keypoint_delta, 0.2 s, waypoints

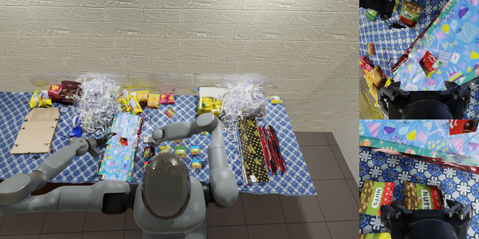R -220 1332 455, -35 94 -4, -16 -2 99, 99. L -449 1179 492, 31 81 50, -63 57 -53, 101. Camera 1339, 1 88 48, 100 -1 0

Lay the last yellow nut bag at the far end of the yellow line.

R502491500501500496500499504 L500500500497502498503497503
